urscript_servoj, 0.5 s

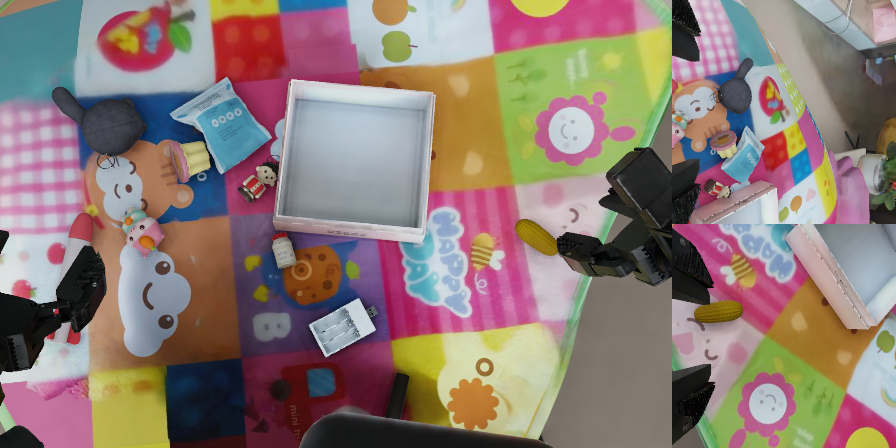R joints 13 -40 -3 -137 -6 77 38, 361 -290 110, 41 26 -87, 59 -80 4, 56. L joints 18 10 27 -154 -13 72 -55, 378 328 246, 79 -22 -57, -28 -96 -1, 82. Camera 160 43 1133, 22 -2 -98, -10 -99 0
servoj([0.2214, -0.7062, -0.0438, -2.3931, -0.0969, 1.3505, 0.6619]) # right
rq_move(82) # right
servoj([0.3174, 0.1810, 0.4713, -2.6799, -0.2292, 1.2581, -0.9560]) # left
rq_move(0) # left

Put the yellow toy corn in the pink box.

servoj([-0.0208, -0.7849, 0.3142, -2.1992, -0.0841, 1.3585, 0.6783]) # right
rq_move(100) # right
